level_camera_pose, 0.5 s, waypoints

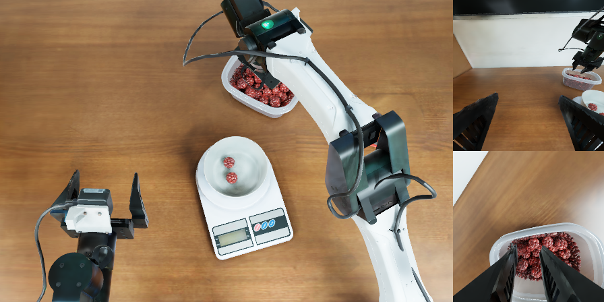R 68 815 482, 11 92 39, 71 20 -68, 29. L -207 726 214, 1 10 99, 100 2 -1, 95. Camera 897, -1 94 34, 100 1 0
R517704370511592539571520432029 L448682304501510599600502499095

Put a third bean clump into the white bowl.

R517711370513593535571515432028 L448681304501510599600502499095
